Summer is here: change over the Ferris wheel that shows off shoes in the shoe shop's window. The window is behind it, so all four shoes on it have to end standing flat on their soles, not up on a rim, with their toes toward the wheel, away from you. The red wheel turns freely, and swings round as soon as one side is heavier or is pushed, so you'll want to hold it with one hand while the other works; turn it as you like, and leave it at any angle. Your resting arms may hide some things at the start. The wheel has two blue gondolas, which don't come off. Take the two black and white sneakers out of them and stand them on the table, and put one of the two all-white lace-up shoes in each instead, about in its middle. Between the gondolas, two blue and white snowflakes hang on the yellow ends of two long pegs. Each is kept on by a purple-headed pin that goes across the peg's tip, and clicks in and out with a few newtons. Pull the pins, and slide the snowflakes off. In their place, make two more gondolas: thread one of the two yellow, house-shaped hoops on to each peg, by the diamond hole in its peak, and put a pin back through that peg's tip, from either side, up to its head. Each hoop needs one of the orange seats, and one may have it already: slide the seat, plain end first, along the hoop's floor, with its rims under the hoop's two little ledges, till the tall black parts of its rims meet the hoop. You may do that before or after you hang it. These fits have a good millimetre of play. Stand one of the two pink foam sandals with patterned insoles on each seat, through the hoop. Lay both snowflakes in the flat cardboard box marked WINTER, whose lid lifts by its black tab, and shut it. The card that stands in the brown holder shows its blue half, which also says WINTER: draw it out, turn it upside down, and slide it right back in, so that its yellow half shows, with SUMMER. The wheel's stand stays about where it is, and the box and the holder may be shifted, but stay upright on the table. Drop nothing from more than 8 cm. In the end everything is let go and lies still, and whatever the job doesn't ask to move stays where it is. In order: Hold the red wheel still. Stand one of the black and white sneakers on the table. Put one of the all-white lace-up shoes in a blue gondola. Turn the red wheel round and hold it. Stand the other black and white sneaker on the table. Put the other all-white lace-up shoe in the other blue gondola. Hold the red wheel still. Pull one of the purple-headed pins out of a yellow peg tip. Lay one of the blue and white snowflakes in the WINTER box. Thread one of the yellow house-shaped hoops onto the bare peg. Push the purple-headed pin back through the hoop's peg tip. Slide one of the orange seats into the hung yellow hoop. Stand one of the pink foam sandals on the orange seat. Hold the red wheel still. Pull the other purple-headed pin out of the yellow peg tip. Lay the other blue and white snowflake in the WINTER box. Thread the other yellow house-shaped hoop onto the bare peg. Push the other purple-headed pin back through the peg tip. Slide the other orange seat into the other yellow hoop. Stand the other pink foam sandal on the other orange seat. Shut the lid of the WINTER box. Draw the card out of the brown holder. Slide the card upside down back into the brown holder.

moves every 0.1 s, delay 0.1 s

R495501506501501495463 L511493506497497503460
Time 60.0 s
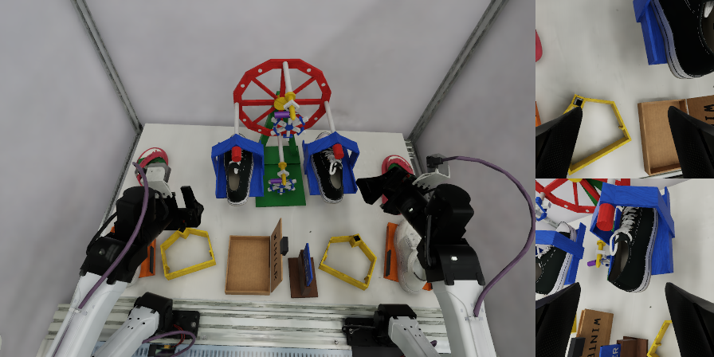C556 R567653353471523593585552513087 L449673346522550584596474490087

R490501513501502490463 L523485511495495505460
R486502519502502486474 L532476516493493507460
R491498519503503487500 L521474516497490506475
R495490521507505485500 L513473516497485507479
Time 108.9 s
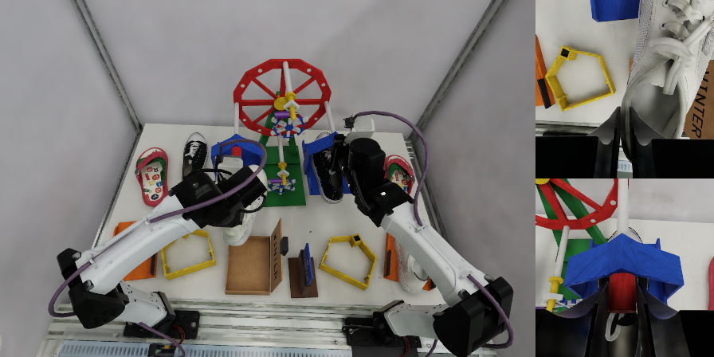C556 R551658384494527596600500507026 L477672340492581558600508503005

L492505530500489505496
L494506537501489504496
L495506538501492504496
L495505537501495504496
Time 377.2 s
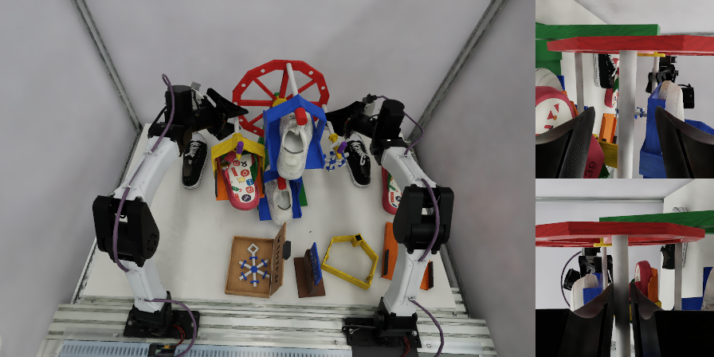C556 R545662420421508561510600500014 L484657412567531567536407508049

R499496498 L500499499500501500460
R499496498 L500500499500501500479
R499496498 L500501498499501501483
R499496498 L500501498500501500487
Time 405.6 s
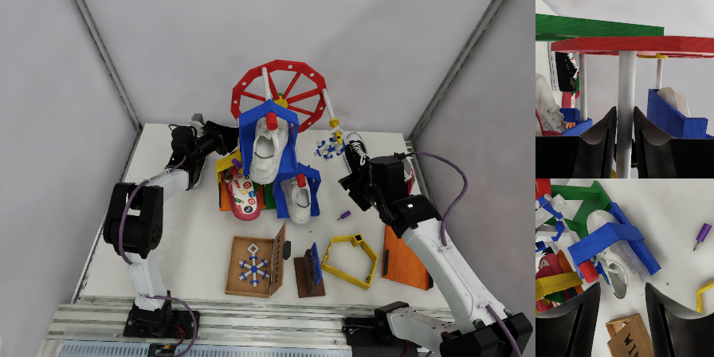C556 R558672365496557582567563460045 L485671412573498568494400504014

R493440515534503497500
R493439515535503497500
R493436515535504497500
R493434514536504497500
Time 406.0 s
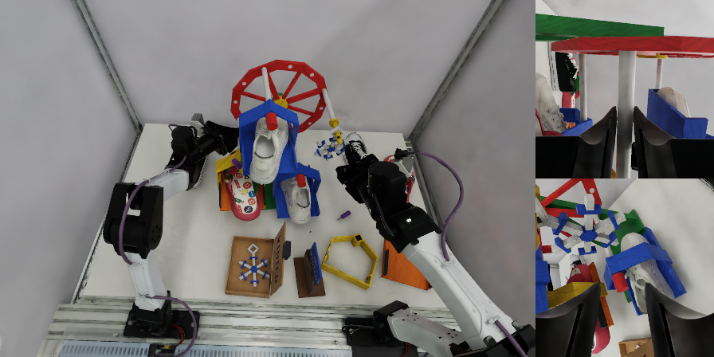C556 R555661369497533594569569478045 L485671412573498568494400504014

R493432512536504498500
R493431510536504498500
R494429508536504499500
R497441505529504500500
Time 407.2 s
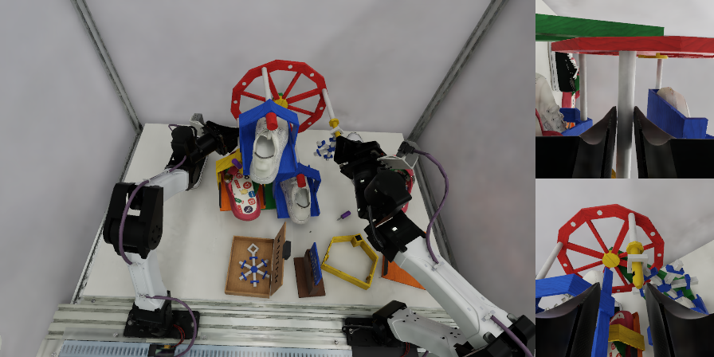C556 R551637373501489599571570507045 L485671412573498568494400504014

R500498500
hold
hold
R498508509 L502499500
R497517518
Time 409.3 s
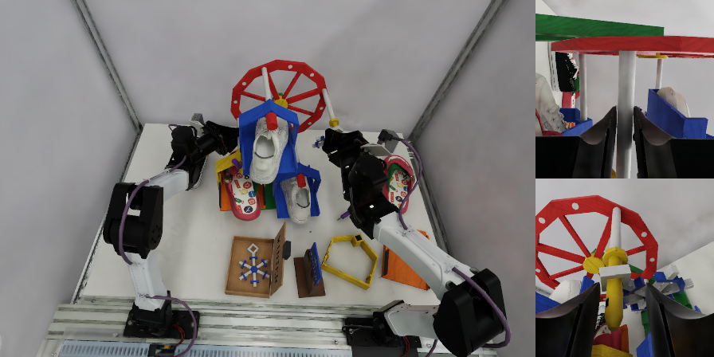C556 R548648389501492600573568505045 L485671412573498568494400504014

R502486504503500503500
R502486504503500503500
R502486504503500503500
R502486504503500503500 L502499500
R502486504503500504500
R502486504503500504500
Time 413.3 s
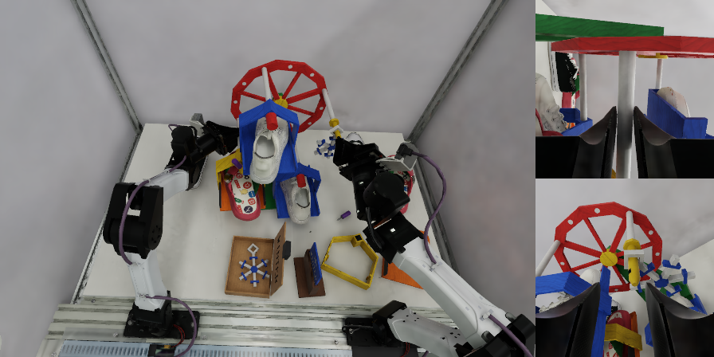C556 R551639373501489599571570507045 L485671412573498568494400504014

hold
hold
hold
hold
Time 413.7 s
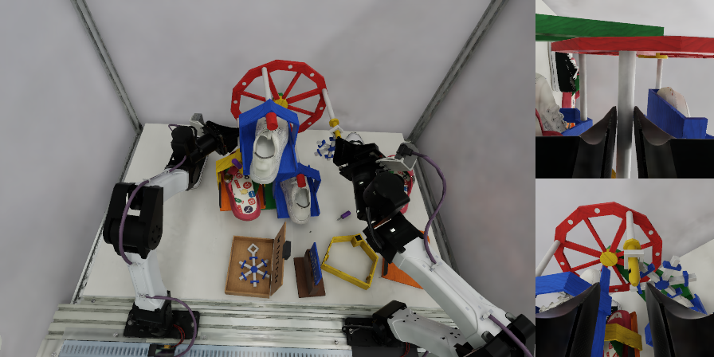C556 R551639373501489599571570507045 L485671412573498568494400504014

hold
hold
hold
hold
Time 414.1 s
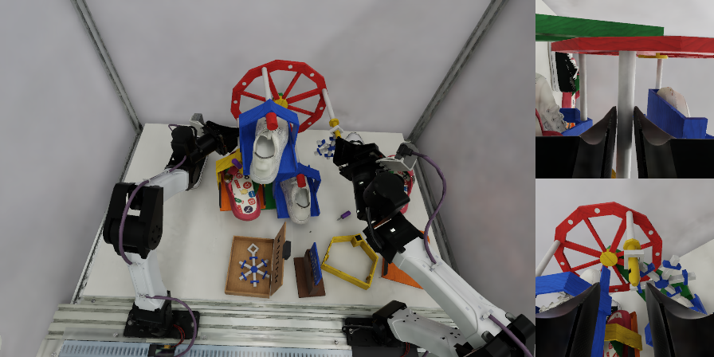C556 R551639373501489599571570507045 L485671412573498568494400504014

hold
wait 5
R499506511
R498512522
R497516532
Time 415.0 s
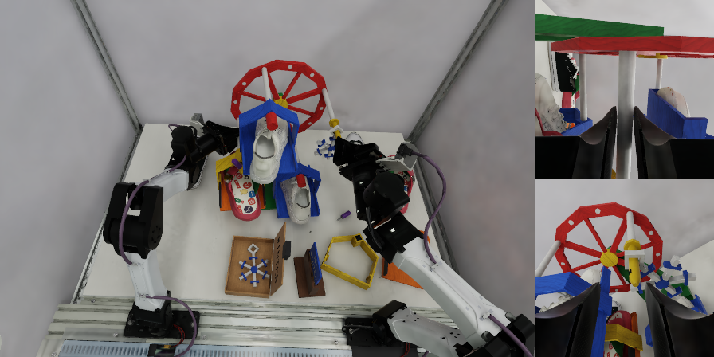C556 R551640374501488599571570507045 L485671412573498568494400504014

R496518535
R497510525
R497499519503499502500
R498493517503499502500
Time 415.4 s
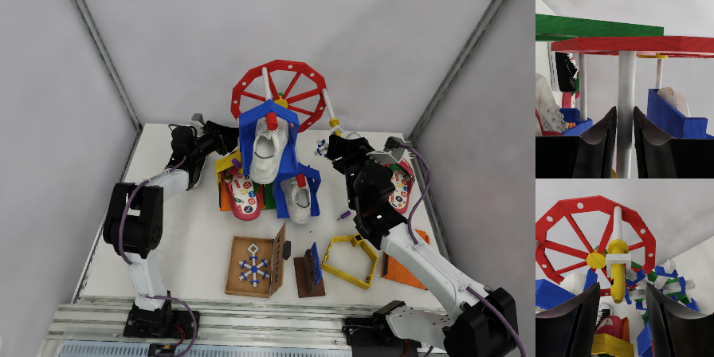C556 R550646383502491600572569505045 L485671412573498568494400504014

R498494518503500502500
R499499515
R499503512
R500502511
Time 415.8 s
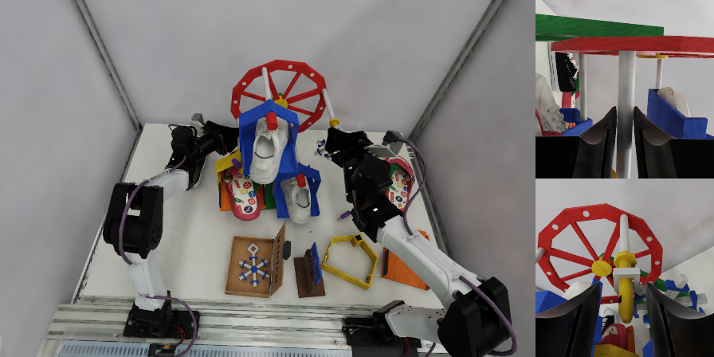C556 R549645387502489599571570506045 L485671412573498568494400504014

R501500513
R501501514
R500503514
R500503512
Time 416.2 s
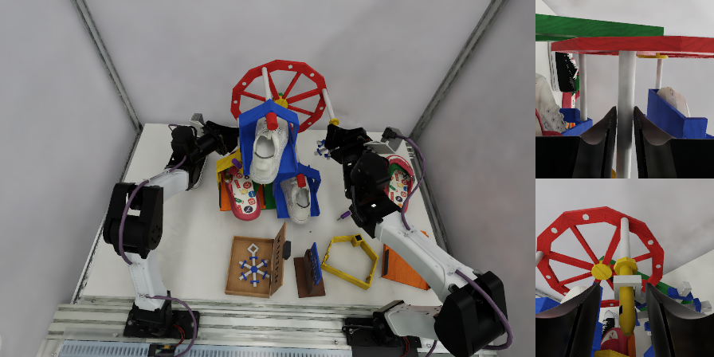C556 R549644390503489599571570506045 L485671412573498568494400504014

R500503509
R501502506
R501502504
R501502504
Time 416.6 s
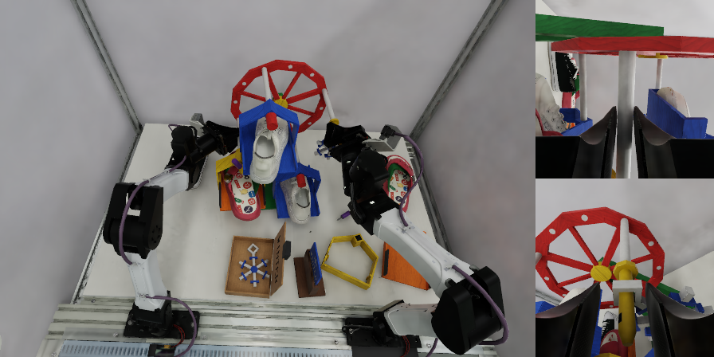C556 R549644391502489599571570506045 L485671412573498568494400504014

R501502504
R501502504
R501503504
R500502503
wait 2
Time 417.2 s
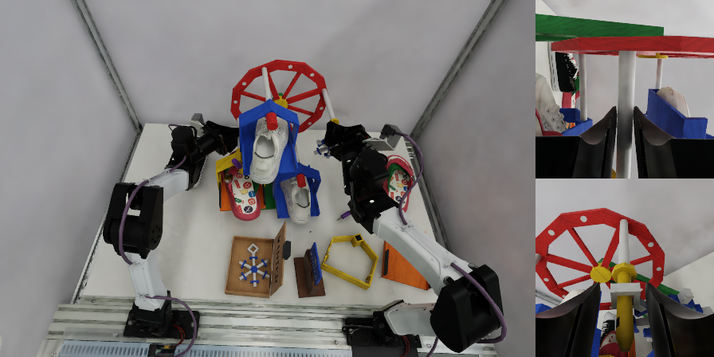C556 R549644392502489599571570507045 L485671412573498568494400504014

hold
R501501500499500500460
R501501500499500500460
R500501500499500500467
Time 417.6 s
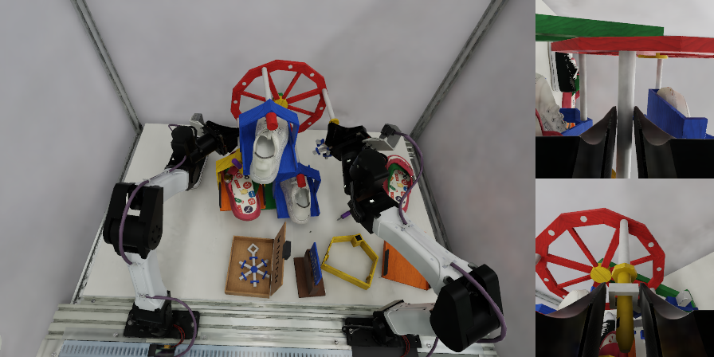C556 R550645392503489599571570506028 L485671412573498568494400504014

R498499499500499500472
R498499499500499500472
R499500499500499500472
hold
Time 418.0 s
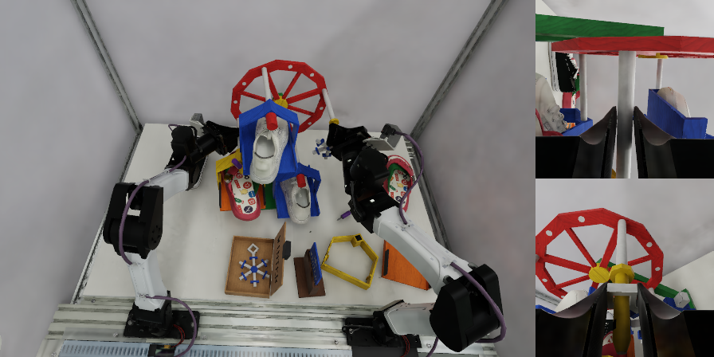C556 R549645392502489599571570506028 L485671412573498568494400504014

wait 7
R501500490
R502500482
R504500474
R505501468
R504501467
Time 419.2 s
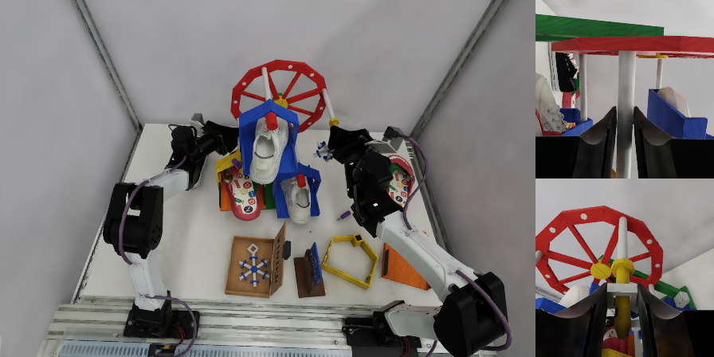C556 R550644387501490599571570507028 L485671412573498568494400504014

R504501468
R505500468
R505500466
R505502465
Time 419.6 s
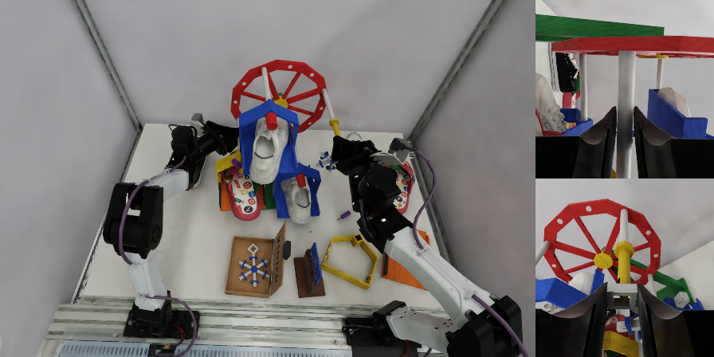C556 R550642377500488599570571509028 L485671412573498568494400504014

R506508465499503499490
R498514471497500493490
R489516475497496487490
R479515479498491480490
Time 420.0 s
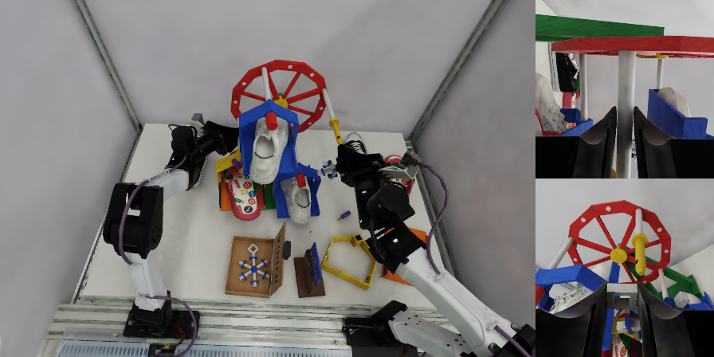C556 R550638367497484599568572514028 L485671412573498568494400504014

R473516481499489476490
R468514481500486473490
R465512480501484472490
R464508479502483472490
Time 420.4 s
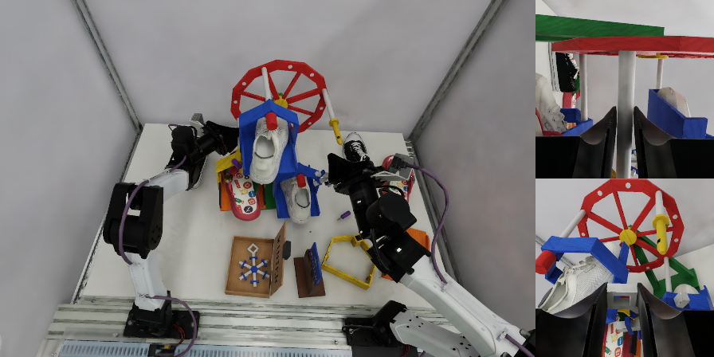C556 R540639360480485597578557525028 L485671412573498568494400504014

R465501478503483473490
R465494477505482474490
R466493477505482475490
R465497478505482474490
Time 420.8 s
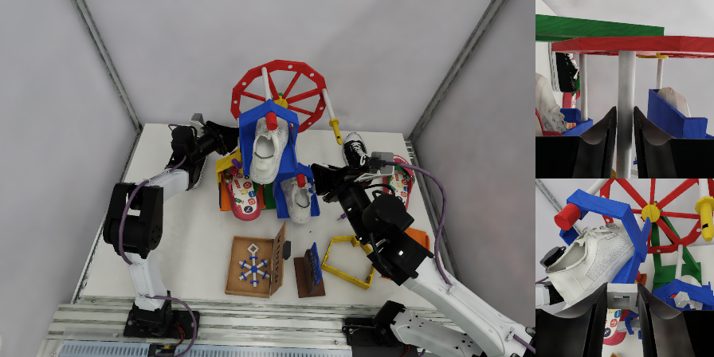C556 R530637353459488591582539542028 L485671412573498568494400504014

R464501479505482473490
R463504479504482473490
R463505479504483473490
R464504478505483473490
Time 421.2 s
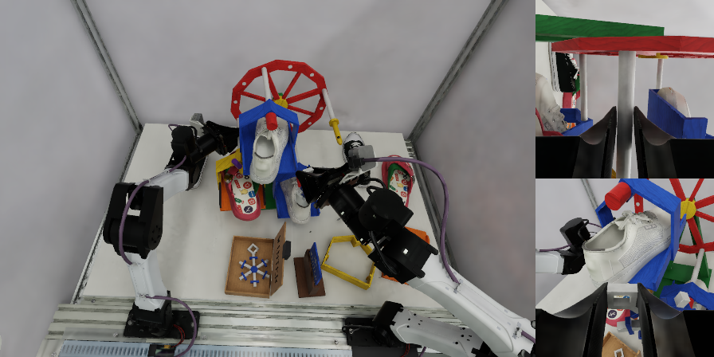C556 R519634347441495581579520558028 L485671412573498568494400504014

R465504478505482473490
R466505479506482473490
R467505479506482473490
R467506478506482473490
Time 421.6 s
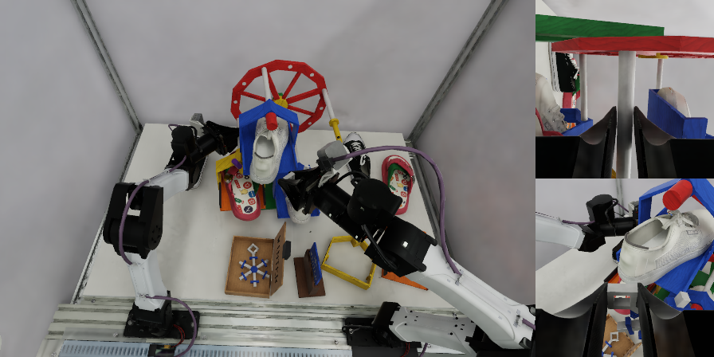C556 R508631340427506568568501573028 L485671412573498568494400504014

R467507477506482473490
R470511478505482473490
R472516478505482473490
R476524480504483473490
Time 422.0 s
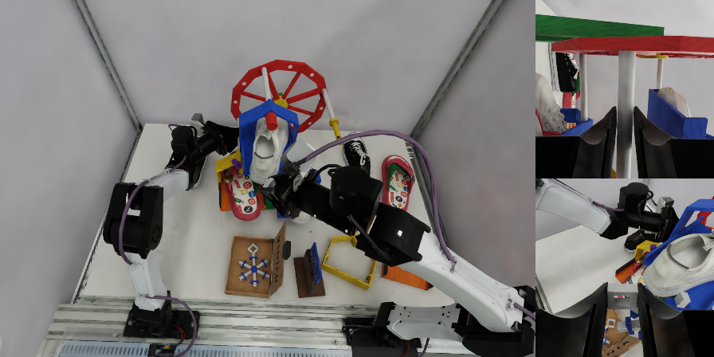C556 R497629334418520554552485584028 L485671412573498568494400504014

R479531480503482472490
R484540481503482472490
R487545482502482472490
R492552483501483473490
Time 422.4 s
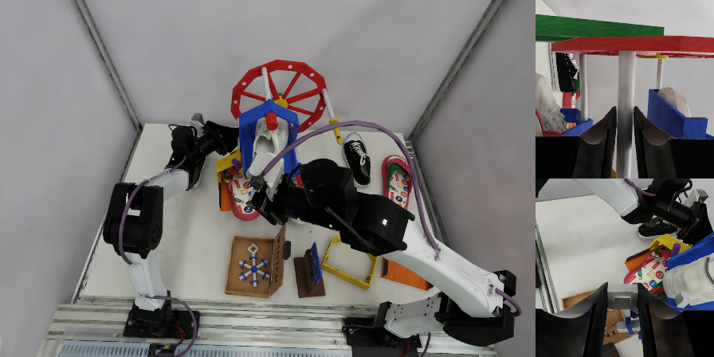C556 R491637328417539540532475591028 L485671412573498568494400504014

R494554484501483474490
R497544488501487480490
R498543488501487481490
R498545488501486481490
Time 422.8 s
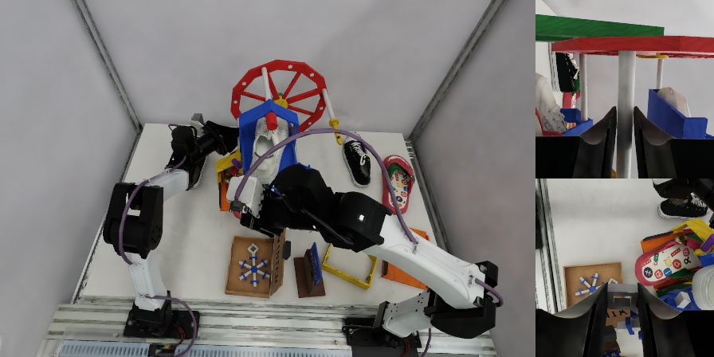C556 R490649325422556529515472595028 L485671412573498568494400504014

R498543490501487483490
R497550489500487481490
R498555488499486479490
R499552489499487480490
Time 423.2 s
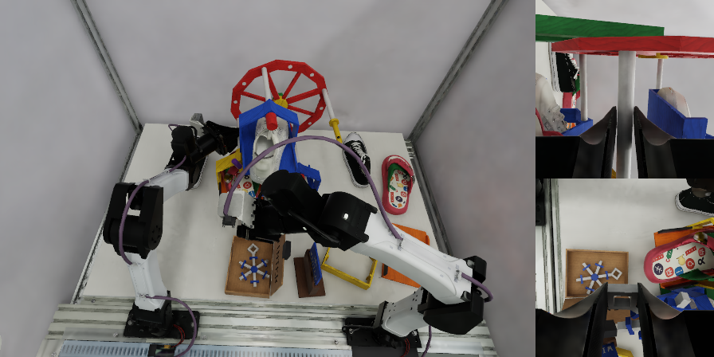C556 R489658322427566520501472596028 L485671412573498568494400504014

R500557488499486479490
R502559488499486478490
R503552487499487480490
R502555487499486479490
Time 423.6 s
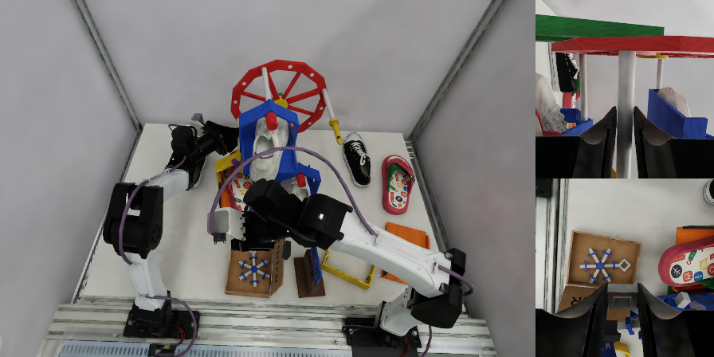C556 R487671320437577511486475596028 L485671412573498568494400504014

R503557487498486478490
R504551488499487480490
R505553487498486479490
R506553486499485479490
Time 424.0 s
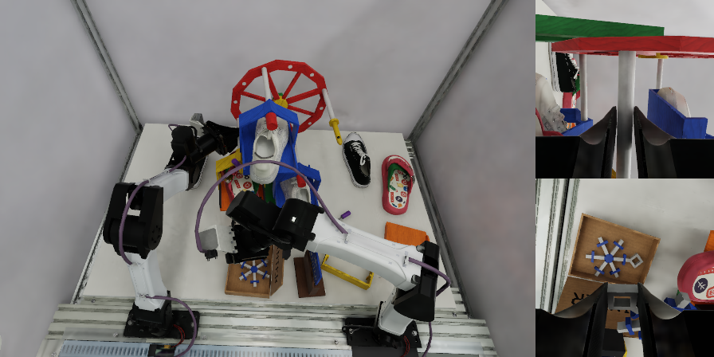C556 R486684318450586503473480594028 L485671412573498568494400504014

R506546487499486481490
R506548487499486480490
R506549487499485479490
R506541489499487482490
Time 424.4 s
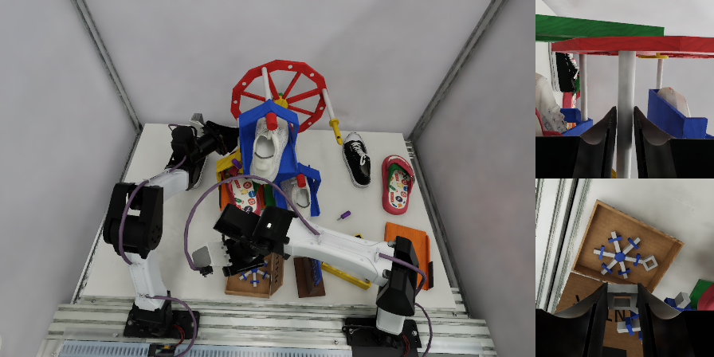C556 R486697315464593496460489591028 L485671412573498568494400504014

R506541489499487482490
R507536491500487483490
R507533492500488485490
R507528493501490487490
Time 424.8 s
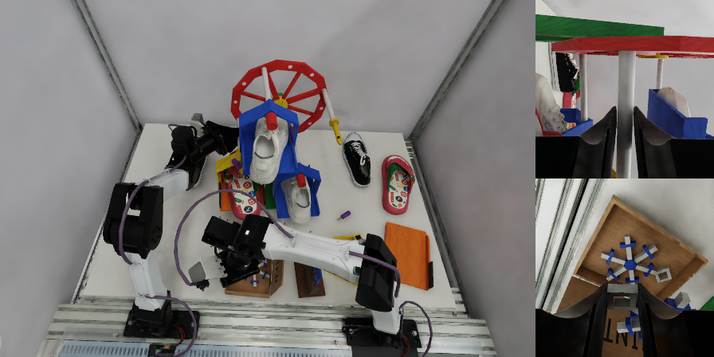C556 R485708312477597491450497587028 L485671412573498568494400504014

R510524495501492489490
R510520497501494491490
R510519498502495493490
R510521498502496493490
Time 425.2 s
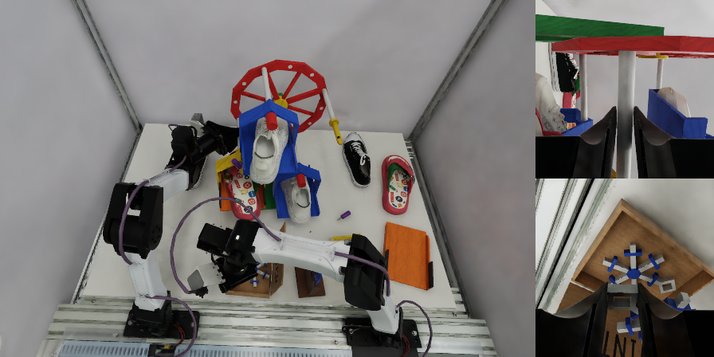C556 R485712312481598489447499585028 L485671412573498568494400504014

R510522497502496493490
R510524497501496493490
R510524497501496493490
R510525497501496493490
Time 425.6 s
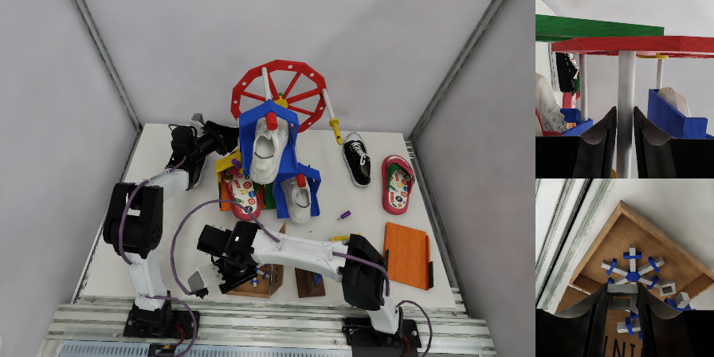C556 R485715312481598490447499585028 L485671412573498568494400504014

R511523497501496493490
R511519497501497493490
R511516497501497493490
R511515497501497493490
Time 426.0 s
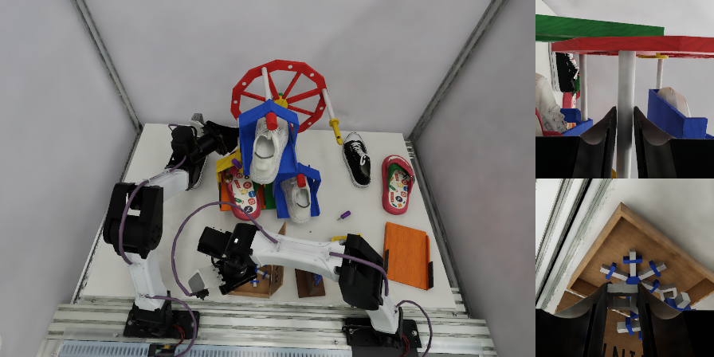C556 R485716312482598490446499584028 L485671412573498568494400504014

R511515496501497493490
R511515496501497493490
R510514497501497493490
R508509498501498495490
